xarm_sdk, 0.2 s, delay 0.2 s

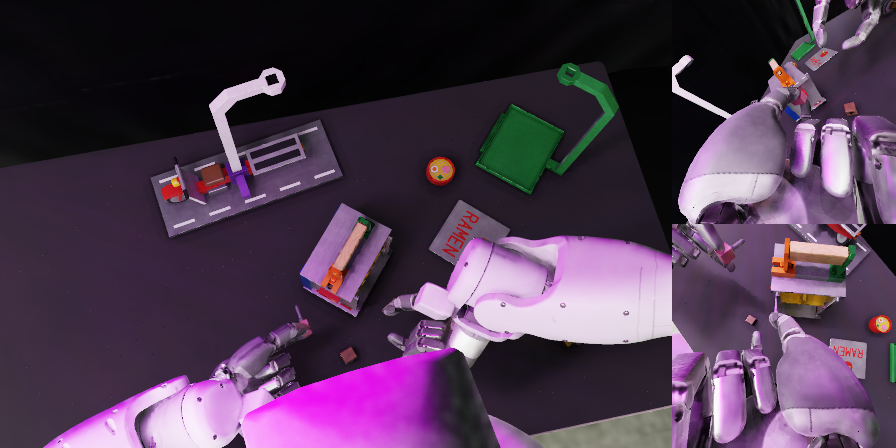R 295 -73 122, 35 77 -54, 85 -1 53, 27, tips -49 -75 200, -46 -110 199, -28 -77 98, -6 -78 91, 12 -85 82. L 314 49 127, 38 -92 -6, -18 -1 -98, 12, tips -43 87 192, -43 106 193, -26 79 99, -6 81 93, 13 87 83. Camera 172 34 1059, 29 -6 -96, -21 -98 0
right.set_servo_cartesian([294.5, -72.7, 122.3, 135.8, -41.0, 121.6])
right.set_gripper_position(247)
right.move_thumb(-49.3, -75.2, 200.0)
right.move_index(-46.3, -109.9, 198.5)
right.move_middle(-28.0, -77.2, 98.1)
right.move_ring(-6.4, -77.7, 91.5)
right.move_little(12.3, -84.8, 81.8)
left.set_servo_cartesian([313.8, 49.2, 127.1, -93.6, -9.8, -156.9])
left.set_gripper_position(107)
left.move_thumb(-42.8, 86.6, 192.3)
left.move_index(-43.4, 106.4, 192.6)
left.move_middle(-26.2, 79.1, 99.1)
left.move_ring(-6.0, 81.3, 93.4)
left.move_little(12.8, 86.6, 83.1)

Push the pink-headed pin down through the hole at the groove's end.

right.set_servo_cartesian([283.8, -49.9, 104.6, 164.8, -49.3, 89.3])
right.set_gripper_position(271)
right.move_thumb(-49.1, -75.7, 199.9)
right.move_index(-46.1, -109.4, 198.4)
left.set_servo_cartesian([333.8, 30.2, 145.4, -97.4, -41.3, -138.6])
left.set_gripper_position(0)
left.move_thumb(-43.0, 86.1, 192.6)
